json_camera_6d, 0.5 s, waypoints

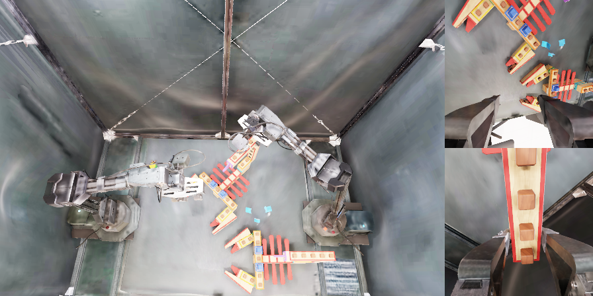R 127 -28 1088, -1 42 91, -69 -66 30, 31. L -103 176 922, 31 41 86, 95 -13 -28, 46. Camera 1235, 2 -43 -90
{"right": {"position": [0.127, -0.028, 1.088], "rotation": [-0.728, 0.619, -0.295, -0.686, -0.661, 0.304], "gripper": 0.031}, "left": {"position": [-0.103, 0.176, 0.922], "rotation": [0.000, -0.902, 0.432, 0.950, -0.135, -0.281], "gripper": 0.046}}

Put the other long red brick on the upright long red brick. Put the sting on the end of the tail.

{"right": {"position": [0.132, -0.026, 1.093], "rotation": [-0.733, 0.612, -0.297, -0.681, -0.668, 0.301], "gripper": 0.000}, "left": {"position": [-0.103, 0.176, 0.922], "rotation": [-0.001, -0.901, 0.433, 0.950, -0.136, -0.280], "gripper": 0.048}}
